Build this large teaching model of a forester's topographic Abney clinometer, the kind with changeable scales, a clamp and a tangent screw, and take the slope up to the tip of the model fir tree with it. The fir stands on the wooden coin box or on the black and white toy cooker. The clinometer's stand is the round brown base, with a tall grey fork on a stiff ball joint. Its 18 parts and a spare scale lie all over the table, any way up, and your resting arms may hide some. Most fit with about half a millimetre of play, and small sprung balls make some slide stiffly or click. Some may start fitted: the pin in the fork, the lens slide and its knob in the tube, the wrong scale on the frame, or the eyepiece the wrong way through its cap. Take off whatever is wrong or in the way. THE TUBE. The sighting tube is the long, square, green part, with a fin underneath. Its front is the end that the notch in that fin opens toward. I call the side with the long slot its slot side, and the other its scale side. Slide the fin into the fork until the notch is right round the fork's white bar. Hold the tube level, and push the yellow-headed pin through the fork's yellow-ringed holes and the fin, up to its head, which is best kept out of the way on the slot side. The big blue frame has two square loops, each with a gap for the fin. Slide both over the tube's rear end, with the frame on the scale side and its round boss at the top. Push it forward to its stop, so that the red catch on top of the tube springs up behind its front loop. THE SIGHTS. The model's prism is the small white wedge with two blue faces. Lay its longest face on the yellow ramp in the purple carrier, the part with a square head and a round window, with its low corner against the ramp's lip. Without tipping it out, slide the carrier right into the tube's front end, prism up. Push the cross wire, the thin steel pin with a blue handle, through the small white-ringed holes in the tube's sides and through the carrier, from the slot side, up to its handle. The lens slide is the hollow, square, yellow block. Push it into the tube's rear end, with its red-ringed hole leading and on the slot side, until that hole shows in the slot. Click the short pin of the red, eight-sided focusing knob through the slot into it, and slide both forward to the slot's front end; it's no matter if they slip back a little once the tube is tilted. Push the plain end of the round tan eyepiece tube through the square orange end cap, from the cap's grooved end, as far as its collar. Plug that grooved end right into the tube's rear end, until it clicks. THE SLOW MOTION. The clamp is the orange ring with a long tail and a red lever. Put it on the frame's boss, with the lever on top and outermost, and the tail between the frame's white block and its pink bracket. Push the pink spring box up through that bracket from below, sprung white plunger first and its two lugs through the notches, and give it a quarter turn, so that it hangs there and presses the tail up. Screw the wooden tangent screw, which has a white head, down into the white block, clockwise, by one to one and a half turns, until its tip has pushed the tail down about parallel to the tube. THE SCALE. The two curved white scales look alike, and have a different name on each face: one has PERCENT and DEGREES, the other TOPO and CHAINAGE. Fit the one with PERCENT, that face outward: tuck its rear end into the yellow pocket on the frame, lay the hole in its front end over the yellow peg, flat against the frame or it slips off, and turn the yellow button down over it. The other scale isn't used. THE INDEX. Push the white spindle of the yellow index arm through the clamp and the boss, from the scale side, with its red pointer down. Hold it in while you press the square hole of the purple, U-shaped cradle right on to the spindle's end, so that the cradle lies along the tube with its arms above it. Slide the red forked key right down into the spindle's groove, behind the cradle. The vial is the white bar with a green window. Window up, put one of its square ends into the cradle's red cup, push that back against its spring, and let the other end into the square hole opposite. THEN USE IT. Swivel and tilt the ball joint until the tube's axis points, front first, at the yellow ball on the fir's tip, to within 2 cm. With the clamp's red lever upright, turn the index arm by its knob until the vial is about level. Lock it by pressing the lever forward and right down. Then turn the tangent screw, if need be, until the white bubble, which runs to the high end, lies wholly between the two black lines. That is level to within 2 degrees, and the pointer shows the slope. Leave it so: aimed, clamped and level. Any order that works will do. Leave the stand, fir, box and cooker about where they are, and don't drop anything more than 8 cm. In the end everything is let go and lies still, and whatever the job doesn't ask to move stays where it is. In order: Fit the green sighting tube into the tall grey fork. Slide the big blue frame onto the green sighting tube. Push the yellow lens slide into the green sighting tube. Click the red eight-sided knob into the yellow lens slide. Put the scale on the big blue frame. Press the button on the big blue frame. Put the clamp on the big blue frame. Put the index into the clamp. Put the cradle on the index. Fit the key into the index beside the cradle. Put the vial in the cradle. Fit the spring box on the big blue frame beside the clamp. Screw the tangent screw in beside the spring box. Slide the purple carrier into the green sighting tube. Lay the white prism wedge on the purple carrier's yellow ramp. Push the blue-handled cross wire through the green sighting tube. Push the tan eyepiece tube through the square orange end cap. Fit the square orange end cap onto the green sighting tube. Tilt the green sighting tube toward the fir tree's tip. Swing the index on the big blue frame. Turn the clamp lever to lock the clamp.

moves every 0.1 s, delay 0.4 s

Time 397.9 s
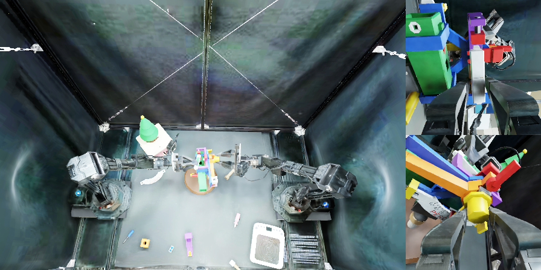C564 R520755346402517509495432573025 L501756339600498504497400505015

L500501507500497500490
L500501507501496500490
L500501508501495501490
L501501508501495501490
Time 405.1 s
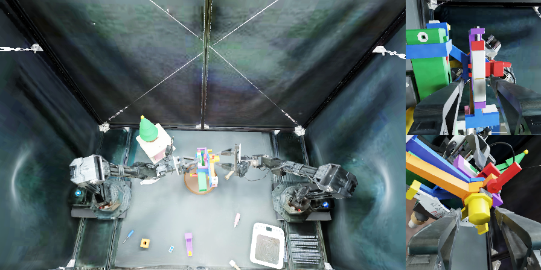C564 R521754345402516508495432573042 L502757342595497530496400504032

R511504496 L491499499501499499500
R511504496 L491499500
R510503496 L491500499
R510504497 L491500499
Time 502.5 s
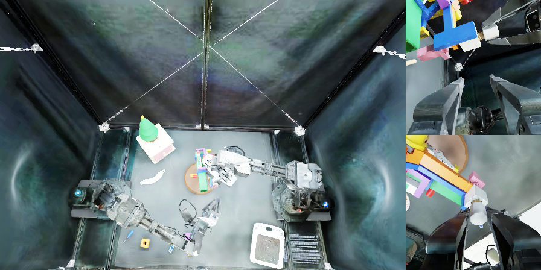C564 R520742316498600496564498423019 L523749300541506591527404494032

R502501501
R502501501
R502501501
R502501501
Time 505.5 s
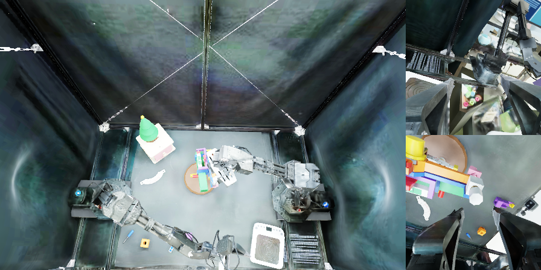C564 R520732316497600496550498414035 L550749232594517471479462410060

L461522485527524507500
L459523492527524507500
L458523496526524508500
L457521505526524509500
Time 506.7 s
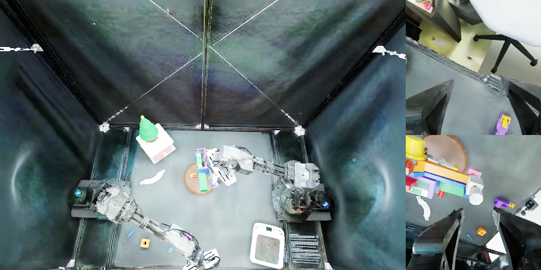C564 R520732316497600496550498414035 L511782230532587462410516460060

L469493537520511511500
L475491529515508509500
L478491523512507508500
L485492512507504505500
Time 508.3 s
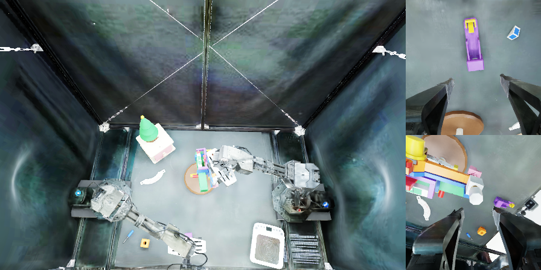C564 R520732316497600496550498414035 L490783255500600506400500496060

L502512498500499500500
L503523496500497500500
L502521496
L501526497501498502485
L501528497501498502485
L500529497501497502492
L500526497
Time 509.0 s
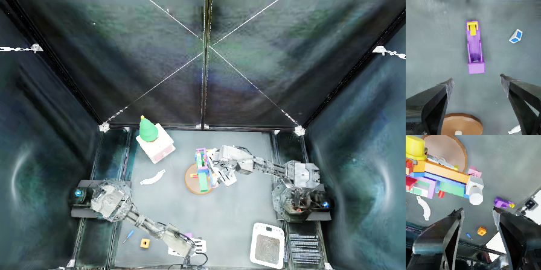C564 R520732316497600496550498414035 L491786255501600505400501493060

L499520498
L500518499
L499516499501499501500
L499518500
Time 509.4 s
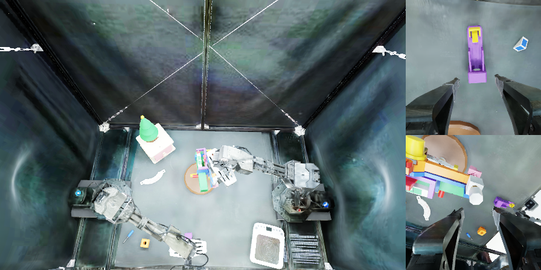C564 R520732316497600496550498414035 L492792254501600505400501490046

L499517500501498502500
L499517500
L499517500
L499514500
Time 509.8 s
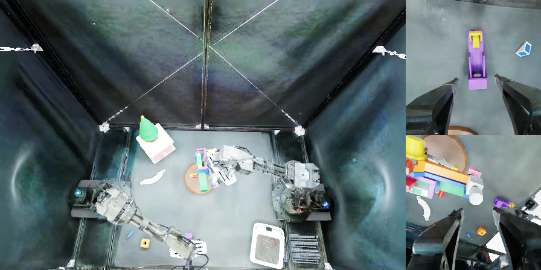C564 R520732316497600496550498414035 L492795253501600504401501490046

L499511501
L499509500
L499509501
L499509501
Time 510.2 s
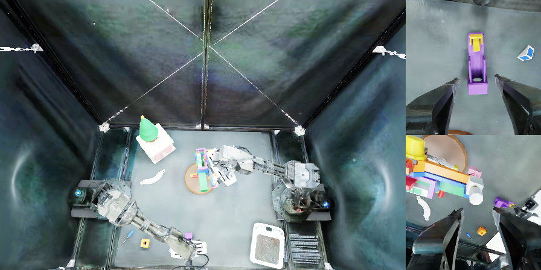C564 R520732316497600496550498414035 L492798253500600505401501488046

L498509500
L500506501
L499503500
hold
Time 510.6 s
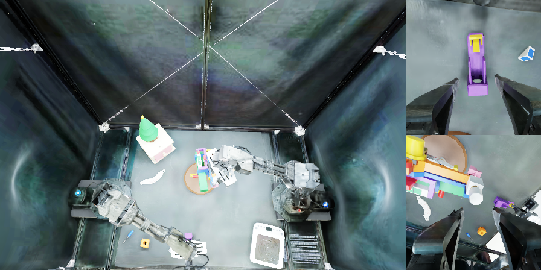C564 R520732316497600496550498414035 L492799253500600505401500488046

hold
hold
hold
hold
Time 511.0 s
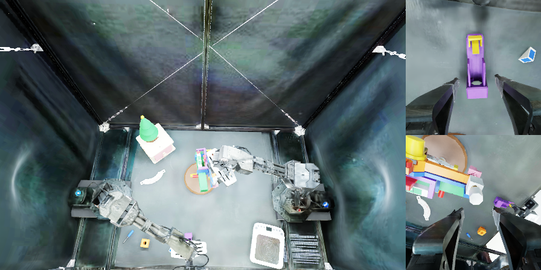C564 R520732316497600496550498414035 L491800253499600505401500488046

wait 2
L500509501
L501515500
L500518501
L500515502
L500512502
L500510502
L500509502
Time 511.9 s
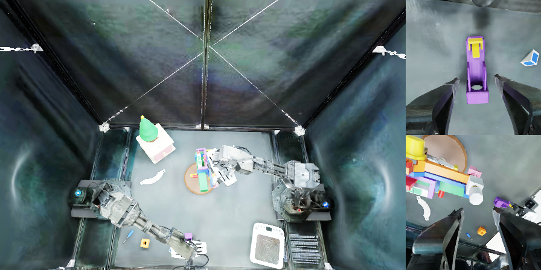C564 R520732316497600496550498414035 L491804253499600505401499488046

L500506502
L501506502
L500508502
L500507503
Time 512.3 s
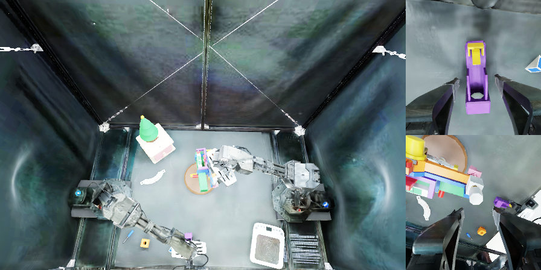C564 R520732316497600496550498414035 L491808253499600505401499489046

L500504503
L501501502
hold
L501500502
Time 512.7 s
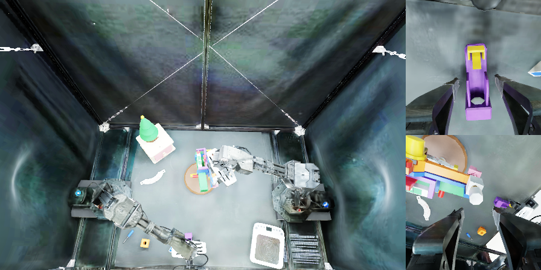C564 R520732316497600496550498414035 L491810253499600505401499489046

L501500501500500499492
L501500501500500499492
L501499501500500500495
hold
hold
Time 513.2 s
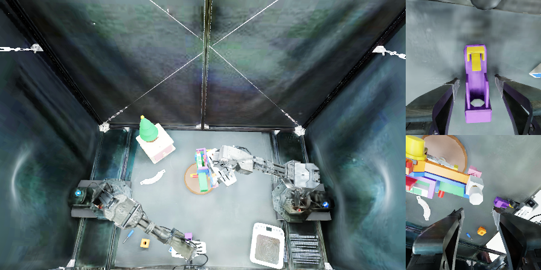C564 R520732316497600496550498414035 L491811253499600506401500489042

hold
L501499500499500499487
L501499500499500500487
L500499500500500500493
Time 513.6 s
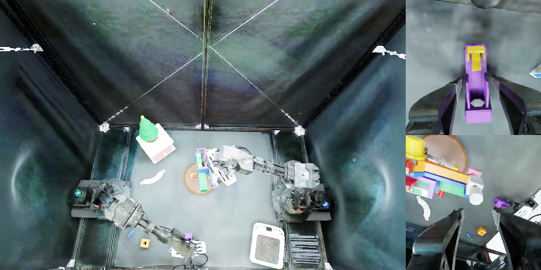C564 R520732316497600496550498414035 L491811253499600506401500489038

hold
hold
hold
L501499501500500500473
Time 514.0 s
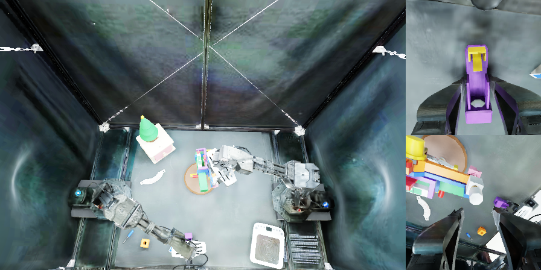C564 R520732316497600496550498414035 L491811253499600505401500489027

L501499501500500500473
L501499500500500500474
hold
hold
hold
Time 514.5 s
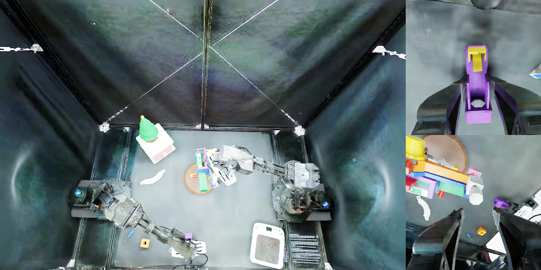C564 R520732316497600496550498414035 L491811253499600505401499489027

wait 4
L501499498
hold
hold
hold
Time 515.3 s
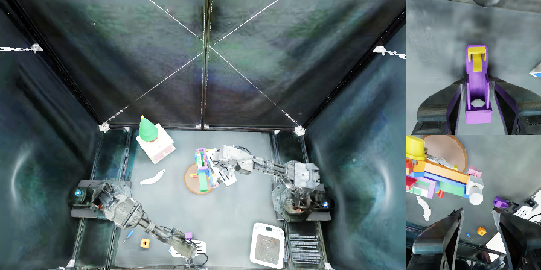C564 R520732316497600496550498414035 L491811253499600506401499488027

hold
R494501511502499507515 L499491499
R488501523505499513515 L498482499
R485497541509499518508 L508477503499497497490
R485494552512499522500 L519474506497493493490
R487490561517499524500 L533476513495488489490
R490487564520498525500 L542480519494485487490
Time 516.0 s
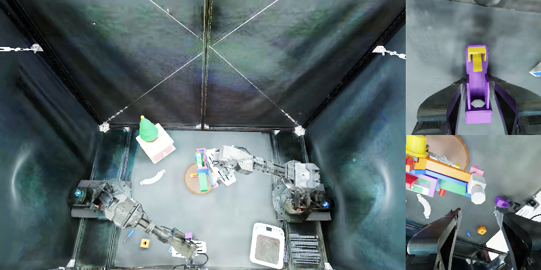C564 R517733318491600497552502415050 L491810254497600506401498488027

R496482566523498524500 L548480523493483485490
R501479567525498522500 L548479524493483484490
R507475564528497520500 L547478524493483484490
R512471563530497519500 L547477526493484484490
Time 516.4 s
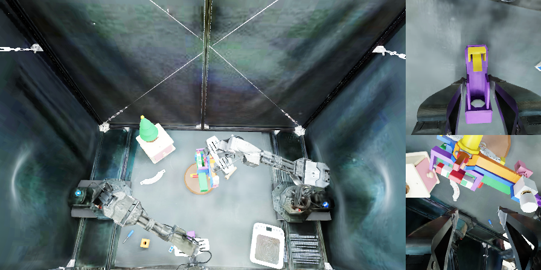C564 R511732337464592513550531419050 L499804256506600502403506478027

R519467558533497518500 L546475528493484484490
R524465555536497516500 L546474531493483483490
R524468554537500513500 L544474533493483483490
R523472556536503511500 L543472535493484483490
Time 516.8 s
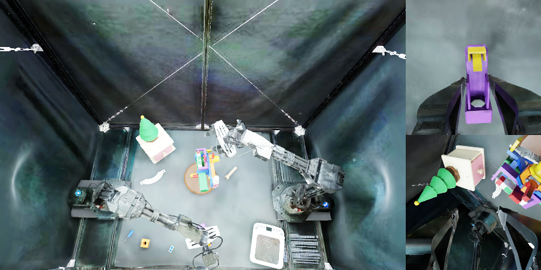C564 R511724360441572536541566437050 L515799265523597498412520458027

R513482555537500510500 L541470537493485483490
R504489553537496509500 L539469538493485484490
R498498536529493506500 L536469536493486485490
R494511515518490502500 L523478524496491490490
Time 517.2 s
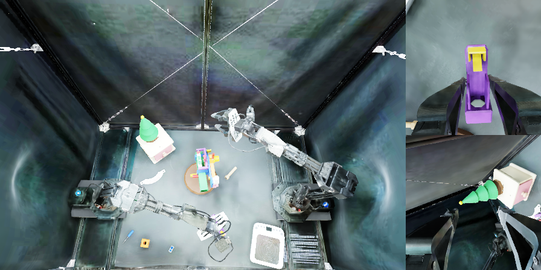C564 R518714380430539560526592470050 L530793276541591497427531439027

R492516501509489498500 L511487510498496494490
R486528495513480495500 L513487513498494493490
R487543485513472492500 L516483516496493491490
R491556476507468491500 L518481521496492490490
